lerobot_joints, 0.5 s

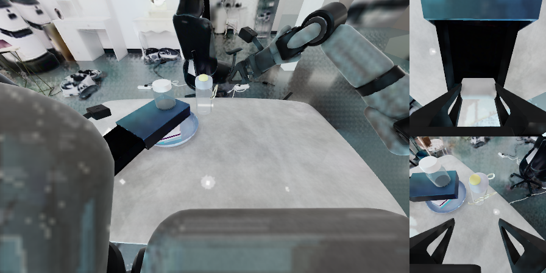R joints -48 41 -20 -115 57 69 -18, 579 -63 227, 46 59 -67, 78 -63 -2, 89. L joints -59 111 -62 -129 55 45 -34, 340 378 102, 22 -15 -96, -55 -83 0, 55. Torso joints 469. Base. Camera 65 59 447, 70 -1 -72, -1 -100 0
{"right_j1.pos": -47.9, "right_j2.pos": 41.1, "right_j3.pos": -20.4, "right_j4.pos": -115.2, "right_j5.pos": 57.0, "right_j6.pos": 69.2, "right_j7.pos": -18.2, "right_grip.pos": 99, "left_j1.pos": -59.1, "left_j2.pos": 111.0, "left_j3.pos": -61.6, "left_j4.pos": -129.3, "left_j5.pos": 55.2, "left_j6.pos": 45.0, "left_j7.pos": -33.7, "left_grip.pos": 62, "t1.pos": 469.0, "forward.pos": 0.0, "left.pos": 0.0, "turn_left.pos": 0.0}

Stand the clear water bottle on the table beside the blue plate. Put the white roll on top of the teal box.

{"right_j1.pos": -47.9, "right_j2.pos": 41.1, "right_j3.pos": -20.4, "right_j4.pos": -115.2, "right_j5.pos": 57.0, "right_j6.pos": 69.2, "right_j7.pos": -18.2, "right_grip.pos": 100, "left_j1.pos": -59.5, "left_j2.pos": 111.3, "left_j3.pos": -61.4, "left_j4.pos": -129.7, "left_j5.pos": 55.3, "left_j6.pos": 45.4, "left_j7.pos": -34.2, "left_grip.pos": 52, "t1.pos": 469.0, "forward.pos": 0.0, "left.pos": 0.0, "turn_left.pos": 0.0}
